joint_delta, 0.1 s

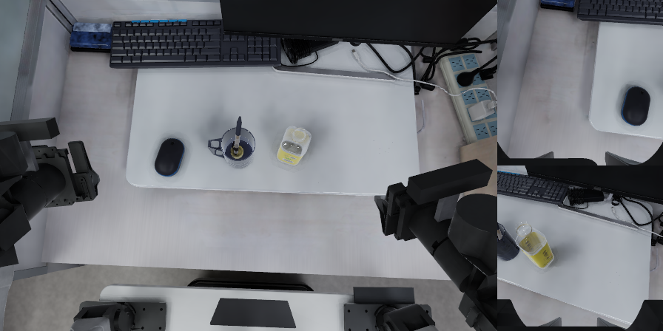R joints 17 58 66 -50 2 1, 256 -231 251, 72 19 -67, 27 -96 1, 41. L joints 6 74 76 -58 0 0, 287 333 217, 55 6 -84, 10 -100 0, 60. Camera 200 17 807, 20 0 -98, 1 -100 0

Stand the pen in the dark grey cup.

R499508503496490496499
